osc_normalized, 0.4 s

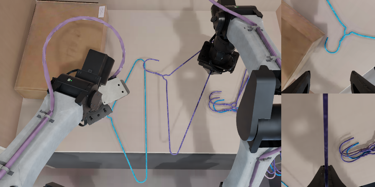R 392 -199 117, -2 -1 -100, -41 -91 2, 3. L 270 146 149, 29 9 -95, -81 -51 -29, 49. Camera 18 15 836, 38 0 -93, 1 -100 0

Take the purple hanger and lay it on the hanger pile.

[0.002, -0.315, -0.044, 0.007, -0.007, 0.155, 1.00, 0.033, 0.187, -0.050, 0.062, -0.155, -0.181, -0.11]
